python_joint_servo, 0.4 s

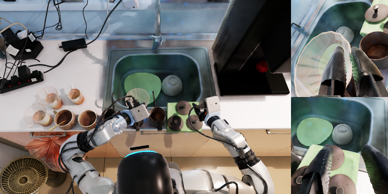R joints 23 -74 -31 -33 93 36 -16, 287 -253 159, 87 11 -48, 12 -99 -1, 39. L joints -66 50 -39 -36 -59 66 2, 303 -19 180, 57 -67 -48, -81 -33 -49, 8. Camera 11 -5 862, 44 -4 -90, -14 -99 -3
right.servo_j([0.407, -1.293, -0.533, -0.580, 1.621, 0.627, -0.288])
right.gripper.move(0.039)
left.servo_j([-1.160, 0.872, -0.674, -0.635, -1.034, 1.151, 0.029])
left.gripper.move(0.008)

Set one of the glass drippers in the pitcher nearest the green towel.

left.servo_j([-1.176, 0.777, -0.809, -0.620, -0.903, 1.039, -0.075])
left.gripper.move(0.000)
